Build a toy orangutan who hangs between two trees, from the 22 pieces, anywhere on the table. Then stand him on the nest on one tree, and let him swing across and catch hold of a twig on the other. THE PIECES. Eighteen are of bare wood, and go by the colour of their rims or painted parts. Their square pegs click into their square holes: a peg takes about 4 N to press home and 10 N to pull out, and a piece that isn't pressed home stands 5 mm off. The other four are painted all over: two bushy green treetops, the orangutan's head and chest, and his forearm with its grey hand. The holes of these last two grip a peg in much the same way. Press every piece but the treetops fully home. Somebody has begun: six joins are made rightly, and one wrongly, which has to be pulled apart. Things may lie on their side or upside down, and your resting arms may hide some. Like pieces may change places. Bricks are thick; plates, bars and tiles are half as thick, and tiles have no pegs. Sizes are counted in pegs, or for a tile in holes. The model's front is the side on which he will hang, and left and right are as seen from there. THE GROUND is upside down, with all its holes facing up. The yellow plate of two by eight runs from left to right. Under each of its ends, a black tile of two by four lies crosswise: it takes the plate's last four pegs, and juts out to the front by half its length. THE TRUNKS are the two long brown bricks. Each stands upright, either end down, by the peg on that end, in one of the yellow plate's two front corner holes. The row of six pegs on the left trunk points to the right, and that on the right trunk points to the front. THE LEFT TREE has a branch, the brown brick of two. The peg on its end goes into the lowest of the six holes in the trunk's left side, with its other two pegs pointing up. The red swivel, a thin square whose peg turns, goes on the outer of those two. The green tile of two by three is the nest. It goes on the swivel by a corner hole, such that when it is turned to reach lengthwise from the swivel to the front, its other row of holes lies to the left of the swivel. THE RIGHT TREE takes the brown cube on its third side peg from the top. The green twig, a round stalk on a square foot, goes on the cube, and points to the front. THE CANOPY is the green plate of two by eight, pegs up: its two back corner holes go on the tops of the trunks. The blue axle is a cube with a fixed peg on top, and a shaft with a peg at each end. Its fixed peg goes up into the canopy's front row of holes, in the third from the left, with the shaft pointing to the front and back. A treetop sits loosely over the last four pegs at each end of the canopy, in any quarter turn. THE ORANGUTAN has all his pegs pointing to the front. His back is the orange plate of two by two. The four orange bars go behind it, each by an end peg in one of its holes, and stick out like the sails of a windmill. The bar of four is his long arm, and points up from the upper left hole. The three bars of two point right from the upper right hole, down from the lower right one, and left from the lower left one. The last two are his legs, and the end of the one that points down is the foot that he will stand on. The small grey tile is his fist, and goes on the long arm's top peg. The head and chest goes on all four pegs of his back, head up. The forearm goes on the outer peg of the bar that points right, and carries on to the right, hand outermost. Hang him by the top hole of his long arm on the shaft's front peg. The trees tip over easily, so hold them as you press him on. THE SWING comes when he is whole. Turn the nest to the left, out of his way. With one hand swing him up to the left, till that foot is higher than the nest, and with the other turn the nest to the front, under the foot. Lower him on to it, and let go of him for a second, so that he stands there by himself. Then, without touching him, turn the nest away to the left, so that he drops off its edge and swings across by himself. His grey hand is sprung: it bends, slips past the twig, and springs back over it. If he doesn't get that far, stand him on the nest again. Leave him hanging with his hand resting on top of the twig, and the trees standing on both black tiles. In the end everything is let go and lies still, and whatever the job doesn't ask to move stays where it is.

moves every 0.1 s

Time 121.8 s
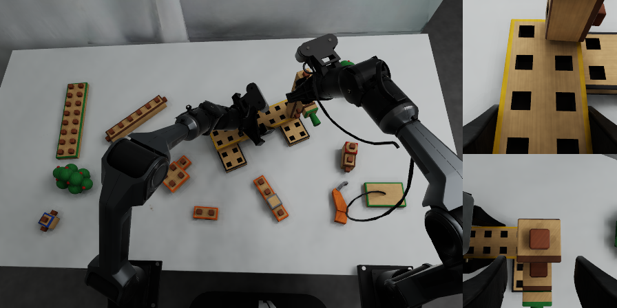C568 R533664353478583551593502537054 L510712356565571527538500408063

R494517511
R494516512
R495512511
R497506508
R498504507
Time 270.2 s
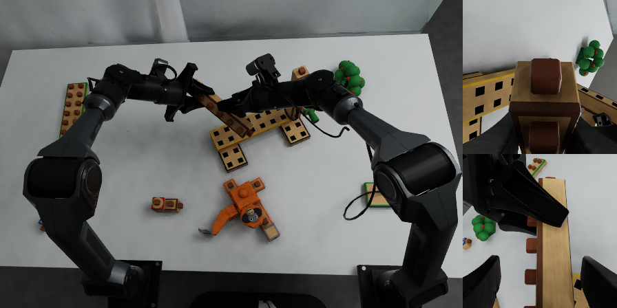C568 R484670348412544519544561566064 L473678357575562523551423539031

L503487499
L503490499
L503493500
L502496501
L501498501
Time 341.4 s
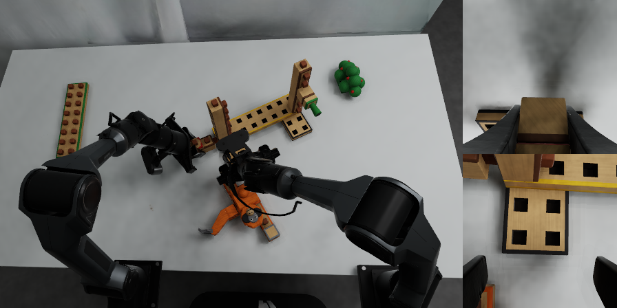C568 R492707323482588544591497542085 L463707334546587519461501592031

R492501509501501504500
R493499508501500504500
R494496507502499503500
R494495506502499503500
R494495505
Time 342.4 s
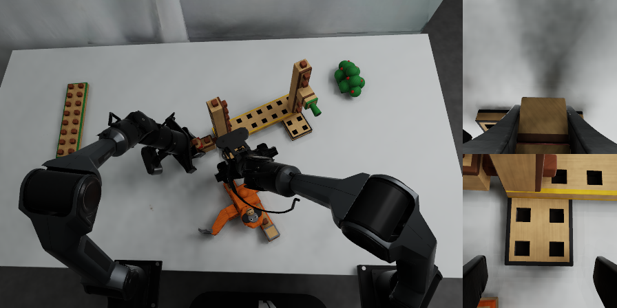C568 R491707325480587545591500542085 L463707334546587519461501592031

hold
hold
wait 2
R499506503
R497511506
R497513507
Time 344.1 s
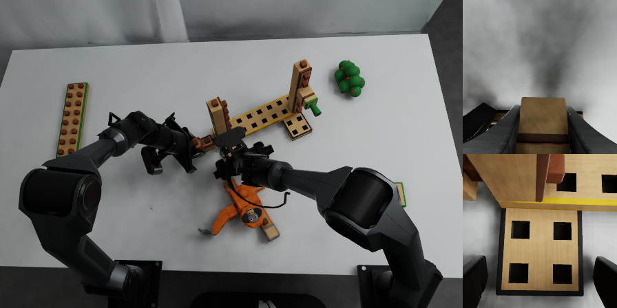C568 R489715329479587545591500542085 L463707334546587519461501592031

hold
hold
hold
R500500500500501500460
R500500500500501500460
R500500500500500499460
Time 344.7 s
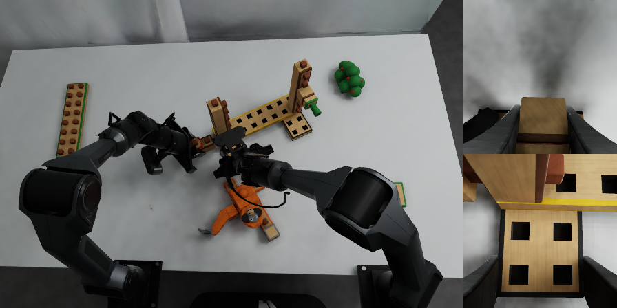C568 R489715329479587546591500541063 L463707334546587519461501592031

R500500499500500499460
R501500499500500499460
R501500500500500500460
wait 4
L500500500
L501500501
L502500501
L503500502
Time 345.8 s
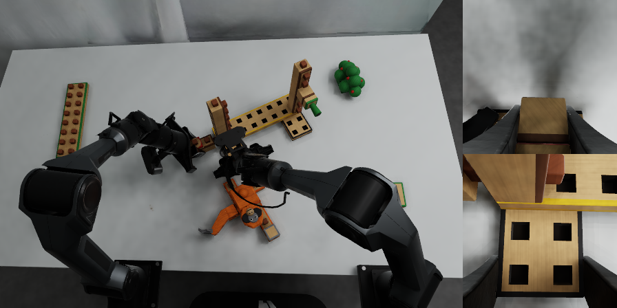C568 R489715329479587546591500541063 L463707334546587519461501592031

L503499502501500499490
L504498502
L504498503501499499490
L505497505501498499490
L505497504
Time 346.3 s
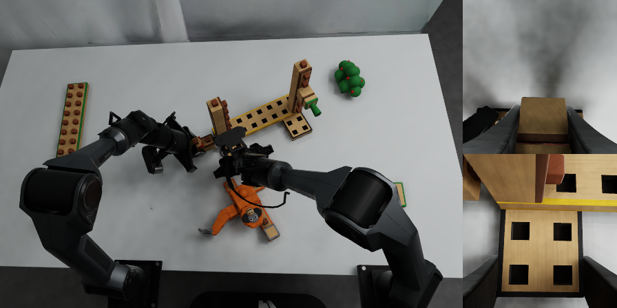C568 R489715329479587546591500541063 L464707334546587519461501592031

L505497502501499499490
L504497502
L504497502
L503497502
L503497502
L503497502
L503497502
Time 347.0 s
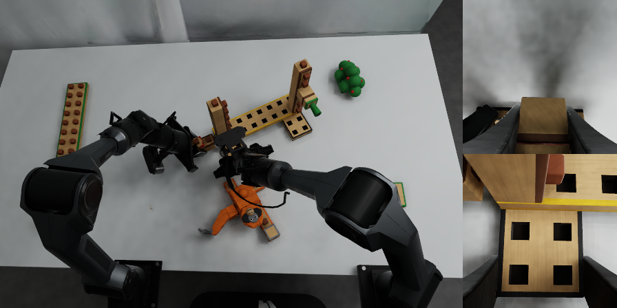C568 R489715329479587546591500541063 L464707334547586519461501592031

L503497502
L502497502
L501497502
L501498501
L501498501
L501498501
L501498501
L501498501
L500498501
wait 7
R498512492498498498490 L504498502500499499490
R497524485496496497490 L507496503500498498490
R497530481495495497490 L513492506500497496490
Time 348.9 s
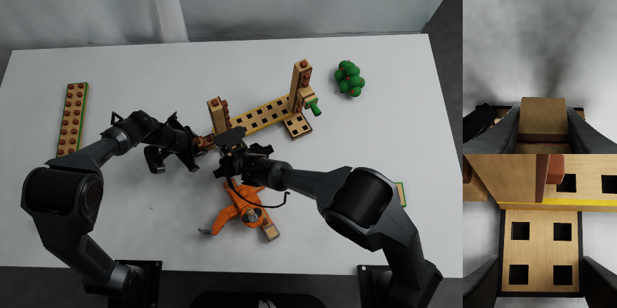C568 R489715329479586546591500541063 L465707335547586519460501592031

R497536477494494496490 L519488509501496494490
R497535478494494496490 L522486511502496493490
R497534478494494496490 L524484512502495492490
R497534478494494496490 L523484512502496492490
R496534477494493496490 L521485511502497493490
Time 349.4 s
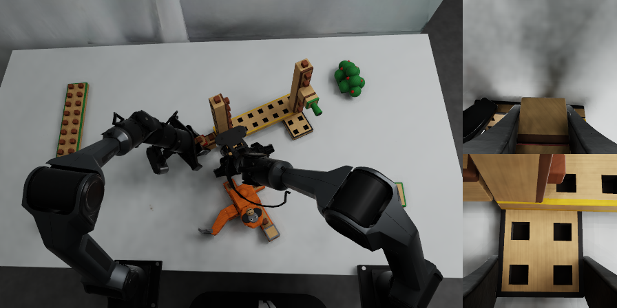C568 R489715330480586546591500541063 L466707335548585521457502590031

R496526482495494497490 L511491506502500497490
R496519486497495497490 L504497502501503501490
R496519486497495497490 L503498502501503501490
R497514489497497498490 L502499501501503501490
R497510491498498499490 L500500500500502501490
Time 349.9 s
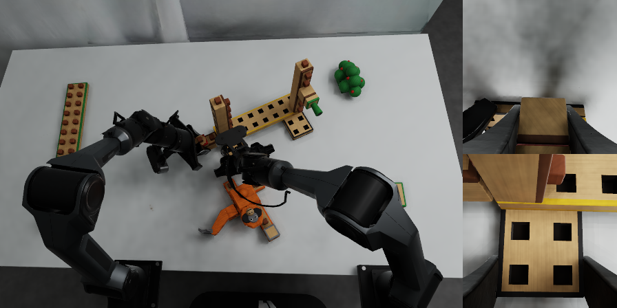C568 R489715330480586546591500541063 L466707336548586521458501591031

R498508493 L499500499
R498505495499499499490 L498501499500502502490
R498503496 L498502499
R498501498500499499490 L497502498499502502490
R499499499 L497503498499502502490
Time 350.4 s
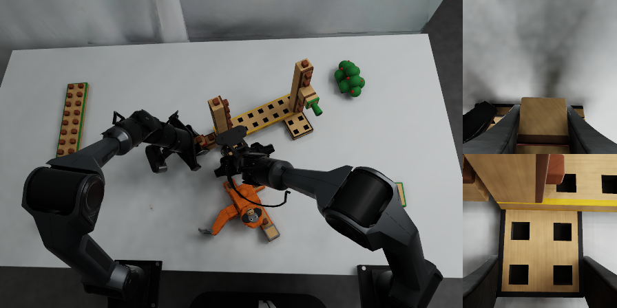C568 R489715330480586546591500541063 L466707335546586520460500592031

L496504497499502502490
R499500498 L495505497498502502490
R499500498 L496505497498502502490
R498500499 L496505497
R498500498 L496506497
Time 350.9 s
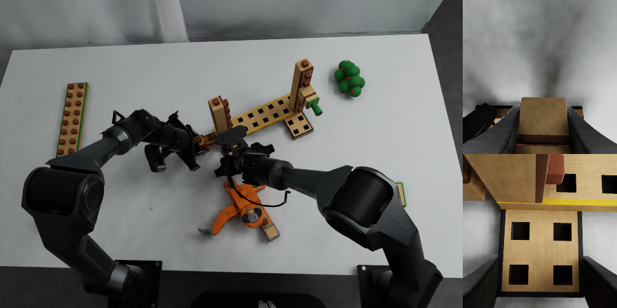C568 R489715330480587546591500541063 L465707335546587520461499592031

R498500498 L497505497
R498500499 L497505497
R498500499 L497505497
R497500499 L497505497
R498500499 L497505497
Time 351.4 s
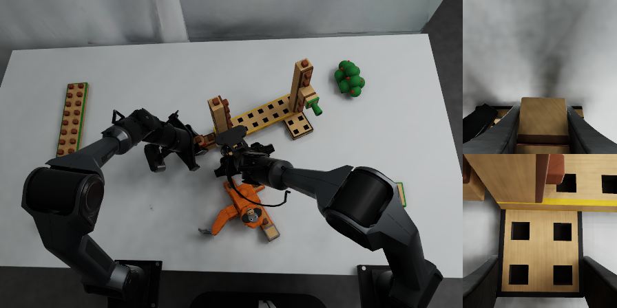C568 R489715330480587545591500541063 L465707335546587520462499592031

R498500499 L498505497
R498500499 L499505497
R498500499 L499504497
R498500499 L499504497
L499504498
L499504498
L499504498
L499504498
L499503498
L499503498
L499503498
L500503498
L500503499
L500502499
L499502499
L500502499
L500502499
L500502499
L499502499
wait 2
L500502499
hold
R499512492498498499490 L506497502500498497490
R497525483496496498490 L512492506501496494490
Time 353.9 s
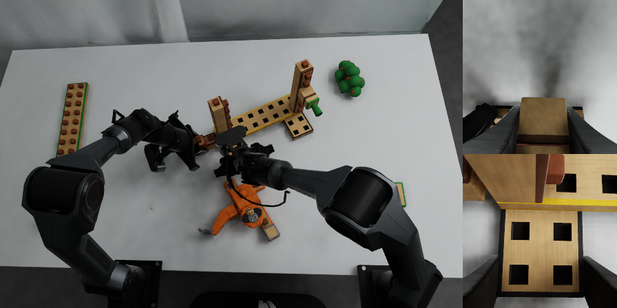C568 R489715330480587545591500540063 L465707335546587519461501592031

R497524484496496498490 L511493506501497495490
R497530479494495498490 L516488509502496494490
R496538473493494497490 L522484511503496492490
R496537474493494497490 L526481513504495490490
R496536475493494497490 L531478515504494488490
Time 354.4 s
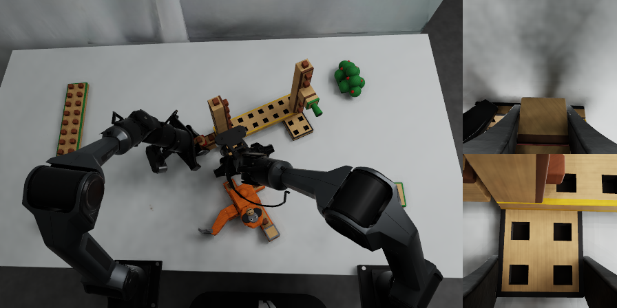C568 R489715330480587546592500540063 L466707335549585520459502591031

R496536475493494497490 L530478514504495489490
R496536475493494497490 L529478512504497489490
R496536475494493497490 L528479511504497489490
R496536475494493497490 L528479510504497488490
R496527481495495498490 L519484508502498494490
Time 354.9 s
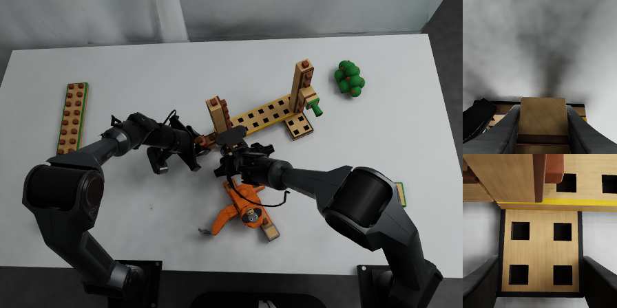C568 R489715330480587546592500540063 L467708336552583522460501592031

R497520486496496499490 L511489506501499499490
R497519487497497499490 L509490505500498500490
R498514490498497499490 L507492504500499501490
R498510492498498499490 L505493503
R499508494498499500490 L503494503501500501490
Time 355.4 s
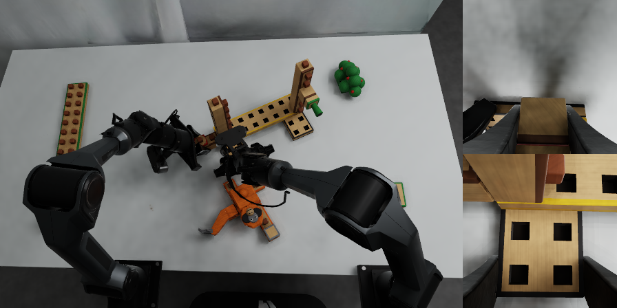C568 R489715330480587546592500540063 L467707336550584521460501592031

R499505496 L502495502
R499503497499499500490 L501496502501500501490
R500501499500499500490 L500497501
R500499500 L499498501500500502490
L497499500
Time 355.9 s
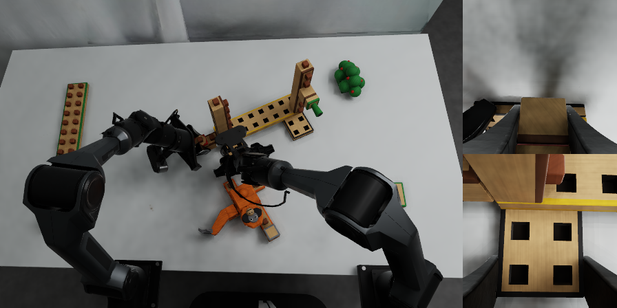C568 R489715330480587546592500540063 L467707336550584520461501592031

L495499499500500503490
L496500499
L496500499
L496500499
L496500499
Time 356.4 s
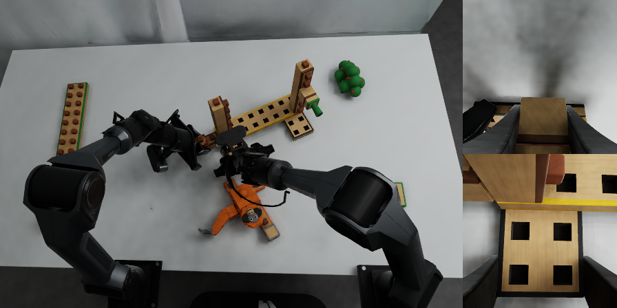C568 R489715330480587546592500540063 L467707336549585520461501592031

L497500499
L497500499
L497500499
L497500499
L497500499
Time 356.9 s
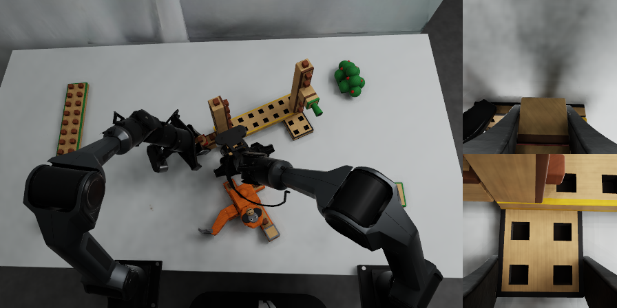C568 R489715330480587545591500540063 L467707336549585520461501592031

L497499499
L496500499
L496500499
L497499499
R499500500500501500522 L497499499501501501538
R499500500501501500522 L497500499501501501538
R500500500500501501518 L497499500501501501531
R505500505499506503500 L500491507503499499511
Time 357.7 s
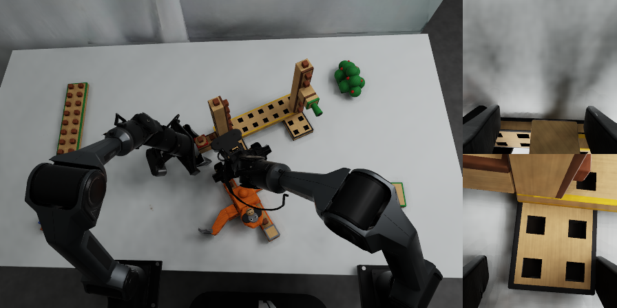C568 R488715328479587545588497547084 L465710333547587516463503593067

R506500507499508503500 L501489509504499499500
R504499506499507503500 L501489509504499499500
R504499505499505502500 L502490508503499499500
R505493502500503501500 L495480503
R505487498 L488472498
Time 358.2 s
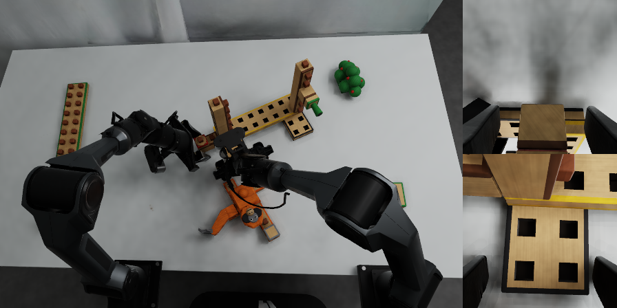C568 R489714329479587546591499542084 L464706335547586520462499592067

R509473492 L473463493501499501500
R515463487500502500500 L462459489501500504500
R520460490501502501500 L458475494502501508500
R524461494 L459494501503502512500
R524464497501501501500 L460507505504502514500
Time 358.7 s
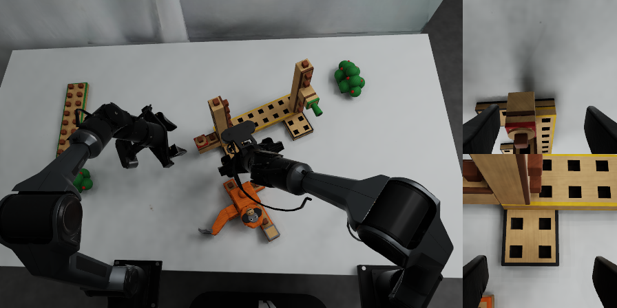C568 R494699326478585548592502539084 L449695335540588524462491592067

R527465499502501502500 L461510508505503514500
R530467499502502502500 L460510510506503515500
R530468499502502502500 L460511511506504515500
R530468498503502502500 L460511511505504515500
R531469496503501502500 L460511510505505516500
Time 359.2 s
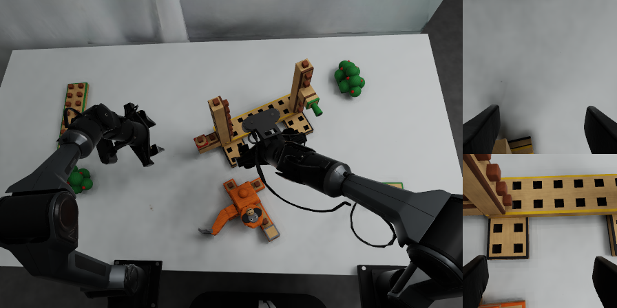C568 R506684326475582552593505536084 L433698339523592531469477592067

R532470495503501502500 L461512510505505516500
R532471493503501502500 L461511510505505516518
R533472491504501502500 L461510509504506515518
R532473490504501502500 L461510508503506515510
R533474488504501502500 L461508507503507516500
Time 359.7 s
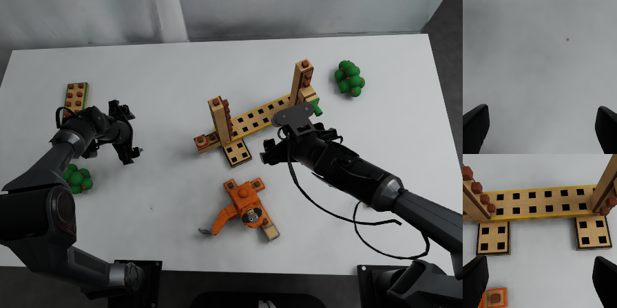C568 R519671324472577558594508534084 L418700344507592538481464591085

R533476486504501502500 L462506508504507516500
R533477485504500502500 L463505509504507516500
R533479483505500502500 L464505508503508515500
R534480481506500502500 L465505507503508515500
R533481480506501502500 L465504507503509515500
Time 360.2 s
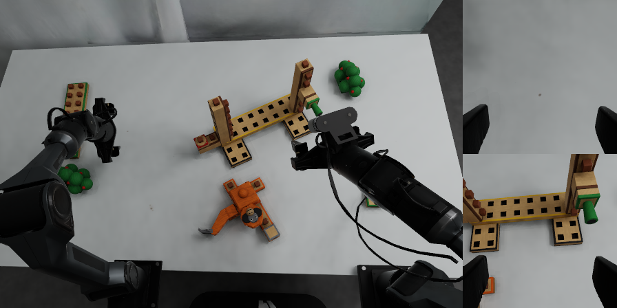C568 R533660317470570565594510533084 L402700347491589545497455589085

R533483478507501502500 L466502507503509515500
R532485475507500502500 L468503506502510515500
R532487474507500502500 L469503506501510514500
R531491472508500501500 L471503505501510514500
R530495470509500501500 L471502506501510514500
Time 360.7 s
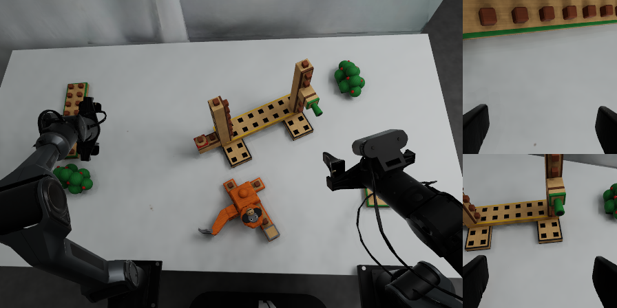C568 R546653307468560574594510532084 L389699350480584550517452586085

R529497470509500500500 L473500507502511514500
R526500468511501500500 L474500506501512514500
R524502466513501500500 L475500506501512515500
R524503469512500501500 L477501505500512514500
R516504482508500500500 L486503504500508509500
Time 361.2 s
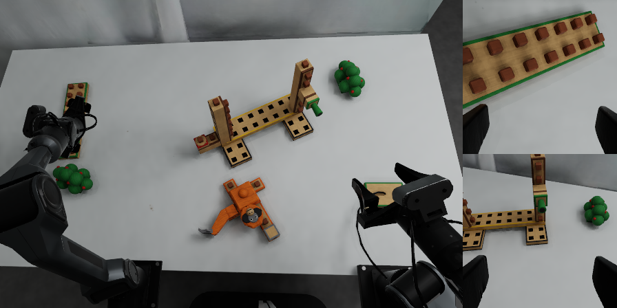C568 R557652294468545584594506533084 L378697353472578557538455581085

R507503492503500499500 L495505501499504504500
R501501498 L500506500
L501506500
L502506500
L502506500
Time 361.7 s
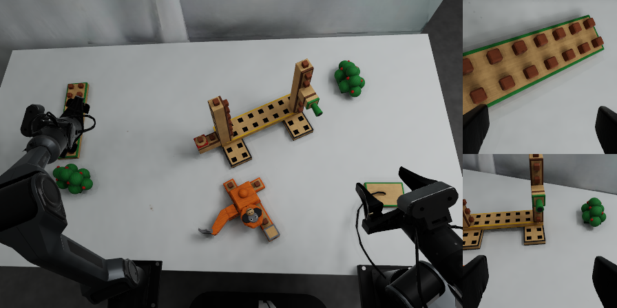C568 R558653292468543584594505533084 L377698353471577557541456580085

L501505500
L501503500
hold
hold
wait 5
L494499501500503503500
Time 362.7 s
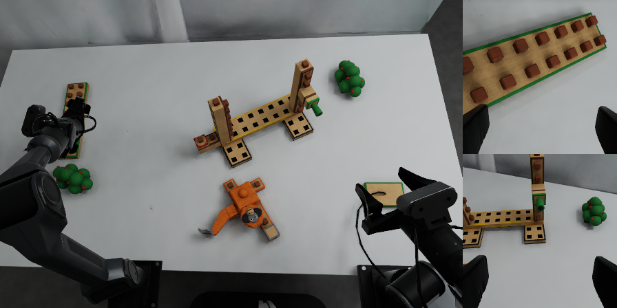C568 R558653292468544584594505533084 L377698353472577557541456580085

L489498502501507506500
L482496504501512511500
L478495504501515514500
L478496504500517516500
L480496504499518516500
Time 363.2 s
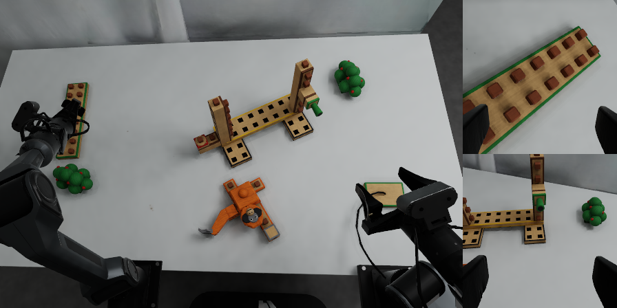C568 R558653292468544584594505533084 L370697355471572563560463571085

L483497503499519515500
L484498502499519515500
L487499501498519514500
L490501500498519512500
L492502498497520511500
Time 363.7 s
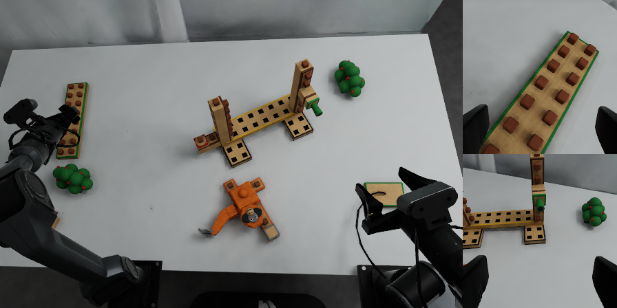C568 R558653292468544584594505533084 L364697355475568569583478551085

L493503497497520511500
L495504495497520511500
L497505495497520511500
L499506493497521510500
L500508491496521509500
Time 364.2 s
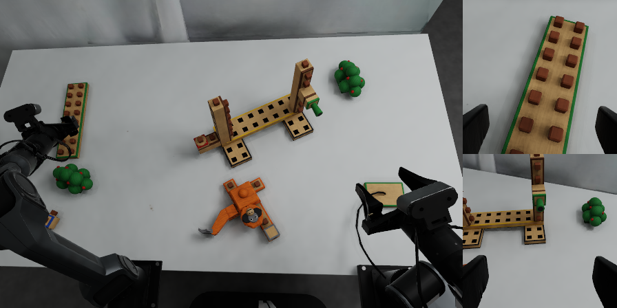C568 R558653292468544584594505533084 L363700353487568572596492526085

L500506493497514506500
L500506496498510504500
L500506499499508503500
L499506501499507503500
L498505502499507504500
